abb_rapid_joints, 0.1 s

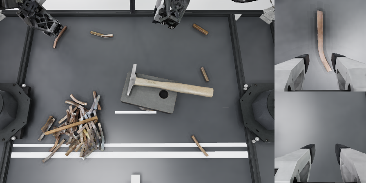R joints -44 14 6 21 48 -46, 291 -67 160, 7 50 -86, 99 -14 0, 27. L joints 65 4 37 -1 39 5, 310 319 54, 15 -8 -98, -49 -87 0, 31. Camera -131 -13 704, 29 1 -96, 0 -100 -1
T_ROB_R: MoveAbsJ [-43.9,13.8,6.1,20.9,48.3,-45.8], vmax, fine, tool0;
T_ROB_R: g_MoveTo 27.3;
T_ROB_L: MoveAbsJ [64.6,3.8,37.1,-1.0,39.1,4.6], vmax, fine, tool0;
T_ROB_L: g_MoveTo 30.8;

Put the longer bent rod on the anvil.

T_ROB_R: g_MoveTo 28.1;
T_ROB_L: MoveAbsJ [65.5,3.9,36.4,-1.4,39.2,4.8], vmax, fine, tool0;
T_ROB_L: g_MoveTo 31.9;
